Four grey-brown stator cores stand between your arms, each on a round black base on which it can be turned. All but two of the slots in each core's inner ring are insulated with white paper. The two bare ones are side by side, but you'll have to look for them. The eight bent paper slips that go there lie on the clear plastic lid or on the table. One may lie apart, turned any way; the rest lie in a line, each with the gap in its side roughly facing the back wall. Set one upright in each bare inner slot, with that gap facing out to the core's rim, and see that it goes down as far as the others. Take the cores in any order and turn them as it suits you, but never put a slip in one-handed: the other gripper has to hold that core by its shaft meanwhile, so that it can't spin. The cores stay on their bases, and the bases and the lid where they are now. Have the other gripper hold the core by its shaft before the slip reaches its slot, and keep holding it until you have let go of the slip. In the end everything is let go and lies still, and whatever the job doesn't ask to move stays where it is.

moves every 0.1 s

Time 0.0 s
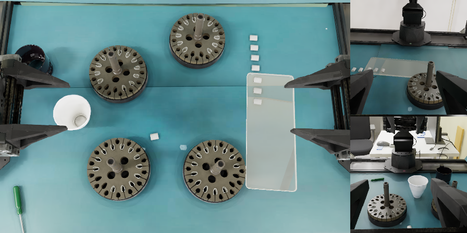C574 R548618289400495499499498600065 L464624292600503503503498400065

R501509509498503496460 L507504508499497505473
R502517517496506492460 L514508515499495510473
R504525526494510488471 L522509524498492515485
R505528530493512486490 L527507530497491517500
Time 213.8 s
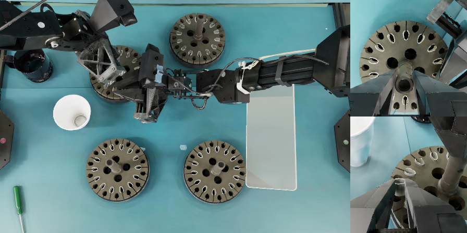C574 R471684320408537508509500600008 L474671335535591522554500416016

R493487505500500504493
R493487505500501504493
R493487507500501504493
R493487506500501505493
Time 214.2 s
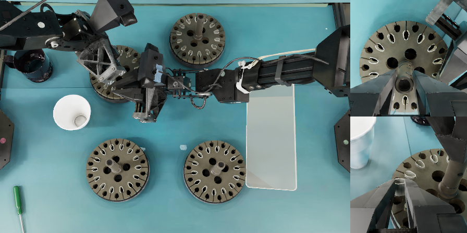C574 R471682320407536508509500600008 L474671335535591522554500416016

R495490505500501504493
R497493504
R498497501
R499498501
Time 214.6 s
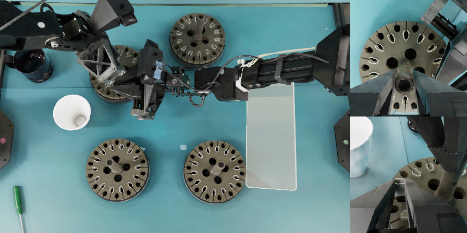C574 R470681321406534509510501600008 L474671335535591522554500416016

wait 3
R501502500
R503505501
R502508501
R503511501
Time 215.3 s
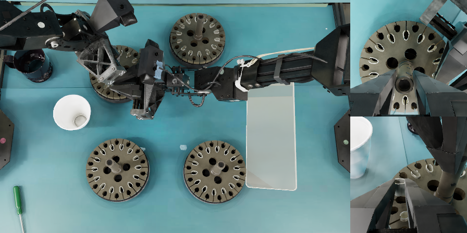C574 R470681321406533509510501600008 L474671335535591522554500416016

R503510500
R502508500
R502507499
R502506500
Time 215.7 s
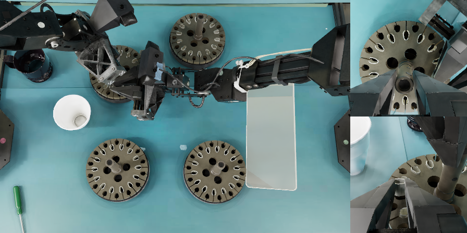C574 R470682321406533509510501600008 L474671335535591522554500416016

R502505500
R502504500
R502504499
R502503500
R502503500
R502503499
R502503500
R502502500
hold
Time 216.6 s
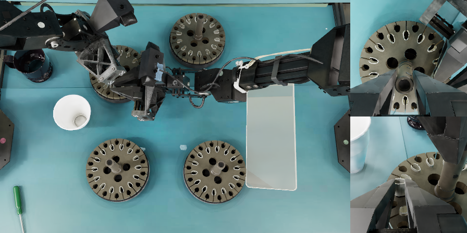C574 R470683321406533509510501600008 L474671335535591522554500416016

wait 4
R499500499
R499501499
R499502499
R499502500
R499501499
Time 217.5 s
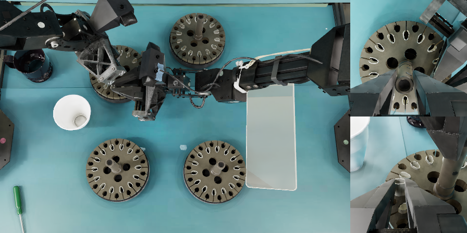C574 R470684321406534509510501600008 L474671335535591522554500416016

R498501500
R498501500
R498502500
R498501500
R498502500
R499504499
R499504499
R499504499
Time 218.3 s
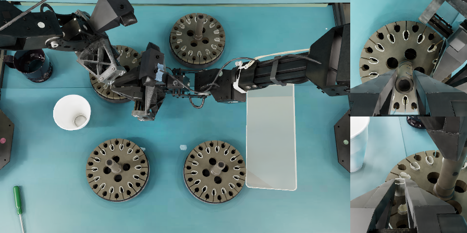C574 R470684321406533509510501600008 L474671335535591522554500416016

R499503499
R500503499
hold
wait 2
R500500500500500500514
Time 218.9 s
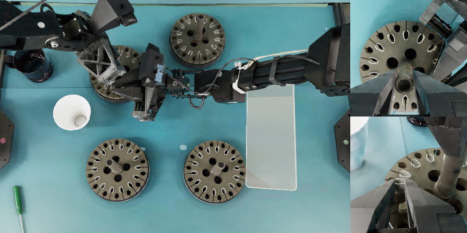C574 R470685321406534509510501600009 L474671335535591522554500416016

R500500500500500500514
R500500500500500500511
hold
hold
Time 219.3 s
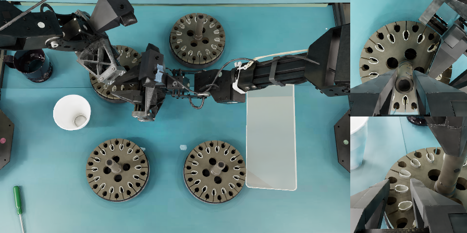C574 R470685321406534509510501600021 L474671335535591522554500416016

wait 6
L500500500500500500523
L500500500500500500523
L500501500500500500518
hold
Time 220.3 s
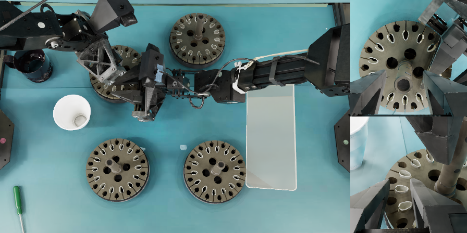C574 R470685321406534509510501600021 L474671334535591522553500415037

hold
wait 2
L498485500501500498500
L497470499502500496500
L497472499502500496500
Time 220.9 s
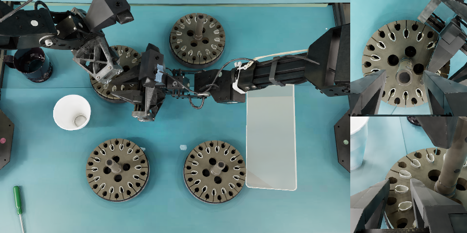C574 R470685321406534509510501600021 L473667334536590523553500415037

R504487499 L495461497502500496500
R508476498501500502500 L491450495502500496500
R515464497501500503500 L492464496501500499500
R521459496500500504500 L495486498499500502500
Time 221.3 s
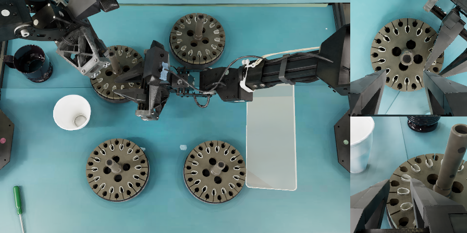C574 R473679320406532509509500600021 L470656332537590524554500416037

R520466496 L498500499498500504500
R521474497
R521480497 L502498502
R521483498 L504497502
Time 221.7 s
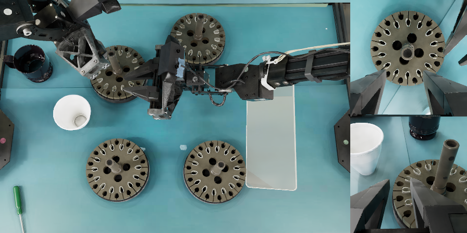C574 R479671319405531508509500600021 L469657332534591522554501416037

R518485499 L503496502
R515488498 L504496502
R511491499 L504496502
R509497501499501499500 L502498501
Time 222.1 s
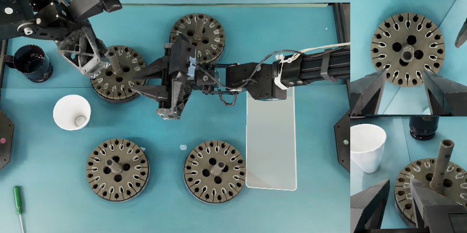C574 R483668318405531508509499600021 L470657332535591523553501416037

R508501500 L501498501
R508504500499501498500
R509505500
R509504500499501498500
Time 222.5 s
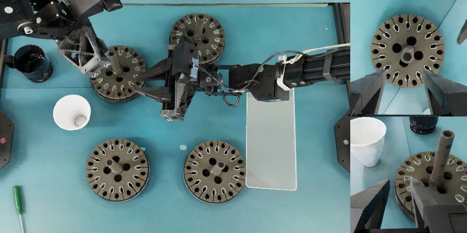C574 R485670317406533509509500600021 L470656332535591523553501415037

R507502500
R505499501
R503498501
R503499501
R503499501
R503499501
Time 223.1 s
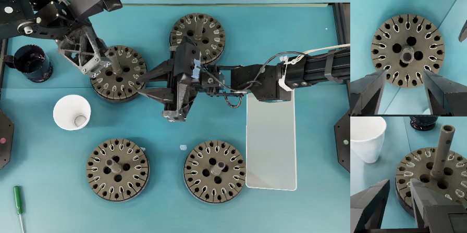C574 R486670317406533509509500600021 L470656332535591523553501415037

R502498501
R501499501
hold
hold
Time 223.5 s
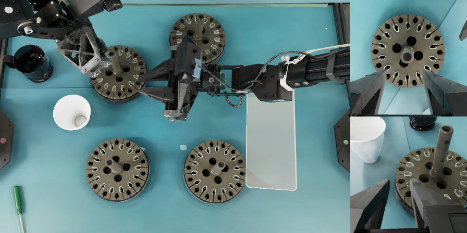C574 R487670317406533509510501600021 L470656332535591523553501415037

hold
hold
hold
hold
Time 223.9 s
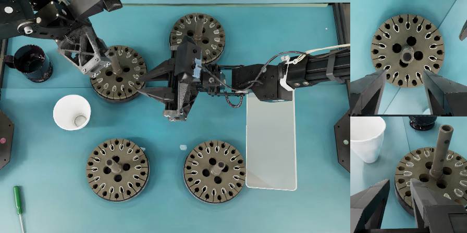C574 R487670317406533509510501600021 L470656332535591523553501415037

hold
hold
hold
hold
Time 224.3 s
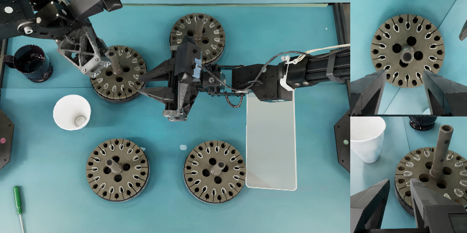C574 R487670317406533509510501600021 L470656332535591523553501415037

hold
hold
hold
hold
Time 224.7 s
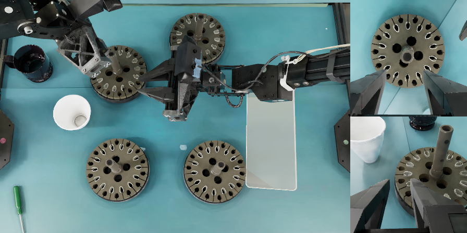C574 R487670317406533509510501600021 L470656332535591523553501415037

done
